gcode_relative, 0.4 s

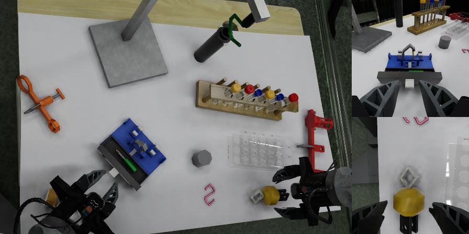R 170 -408 53, 1 25 -97, 100 -4 0, 62. L 227 6 72, 57 -67 -49, -76 -64 -1, 26. Camera 149 203 924, 22 -38 -90, -10 -93 37

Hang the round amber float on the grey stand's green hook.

T1 G91 G1 X-0.4 Y5.6 Z-18.4 A0.0 B0.0 C0.0 S62.0
T2 G91 G1 X0.0 Y0.0 Z0.0 A0.0 B0.0 C0.0 S26.7
